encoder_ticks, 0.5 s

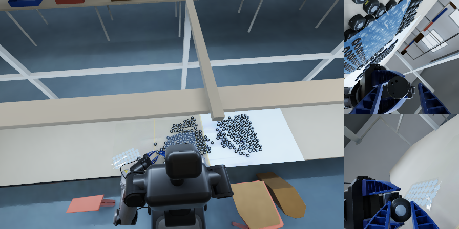R joints -11 -16 37 -66 40 -55 1, 274 103 131, 27 96 10, 66 -11 -75, 24. L joints 29 22 2 -110 -74 -53 -125, 263 138 134, 61 -74 -27, 67 32 67, 44. Camera -95 21 1420, 49 -3 -87, -8 -100 -1
1926,1864,2470,1299,2499,1426,2064,24,2380,2302,2070,801,1209,1443,629,44

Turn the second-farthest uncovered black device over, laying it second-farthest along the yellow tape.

1927,1864,2470,1297,2499,1428,2064,18,2375,2297,2056,799,1196,1455,626,43
